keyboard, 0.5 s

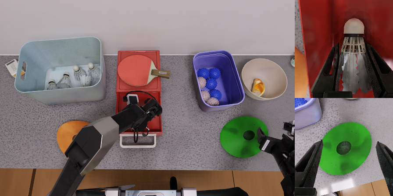R 409 664 127, 20 67 71, 96 0 -27, 74. L -92 840 225, -32 90 30, 95 30 9, 38. Camera 873, 0 93 36, 100 0 0

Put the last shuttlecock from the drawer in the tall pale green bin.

L> a13 r108 w33 i6 e1 l5 x29
